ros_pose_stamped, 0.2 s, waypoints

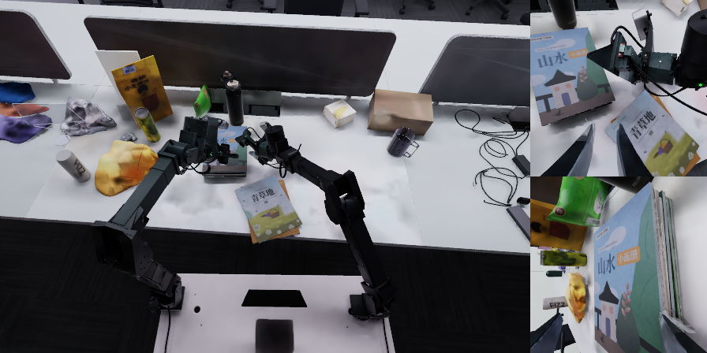R 531 120 98, 49 73 -48, 0 -54 -84, 88. L 401 168 232, 61 -34 -71, -30 -93 19, 22. Camera -166 26 978, 54 1 -84, 3 -100 1
right_pose: {position: {x: 0.5314, y: 0.1202, z: 0.0979}, orientation: {x: -0.850, y: 0.122, z: -0.221, w: 0.462}}
right_gripper: {position: 0.0877}
left_pose: {position: {x: 0.4009, y: 0.1676, z: 0.2321}, orientation: {x: 0.919, y: -0.110, z: 0.349, w: 0.145}}
left_gripper: {position: 0.0223}

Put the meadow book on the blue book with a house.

right_pose: {position: {x: 0.5295, y: 0.1063, z: 0.1068}, orientation: {x: -0.852, y: 0.120, z: -0.215, w: 0.462}}
right_gripper: {position: 0.0874}
left_pose: {position: {x: 0.4003, y: 0.1669, z: 0.2326}, orientation: {x: 0.918, y: -0.110, z: 0.352, w: 0.144}}
left_gripper: {position: 0.0217}
